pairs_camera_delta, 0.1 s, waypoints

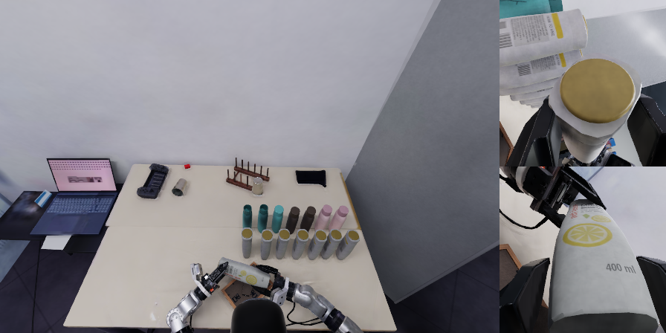R 23 384 819, -94 -26 23, 23 -96 -14, 68. L -83 356 841, 70 -65 30, -7 -48 -87, 43. Camera 1009, 2 -69 -72

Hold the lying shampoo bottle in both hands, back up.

R: position x=-5 y=+1 z=-1 rotation rx=+0.3 ry=+0.0 rz=-0.4 grip=-53 | L: position x=+0 y=+1 z=+0 rotation rx=-0.2 ry=+0.1 rz=-0.1 grip=-28
